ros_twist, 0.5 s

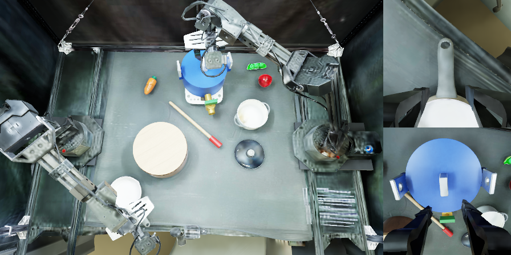R 263 -29 210, -1 -2 -100, 14 -99 2, 43. L -257 202 61, 0 0 -100, -64 77 -1, 42. Camera -211 12 924, 29 1 -96, 2 -100 0

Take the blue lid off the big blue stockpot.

right_twist: {linear: {x: 0.010, y: 0.004, z: -0.028}, angular: {x: 0.01, y: -0.01, z: 0.06}}
right_gripper: {position: 0.044}
left_twist: {linear: {x: 0.000, y: 0.000, z: 0.000}, angular: {x: 0.00, y: 0.00, z: 0.00}}
left_gripper: {position: 0.044}
